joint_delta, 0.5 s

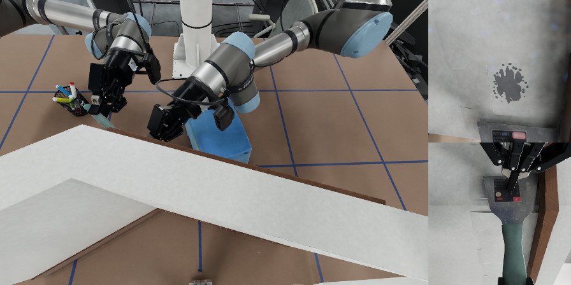R joints 21 -69 108 -67 14 -20, 561 -221 350, 98 -17 1, -1 0 100, 27. L joints -35 -145 -70 -166 -77 -118, 648 -107 350, 69 -69 -21, 15 -15 98, 1. Camera 803 9 703, -41 7 -91, 6 100 5

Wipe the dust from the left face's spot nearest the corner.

R500489507505500500474 L505492507501505502501
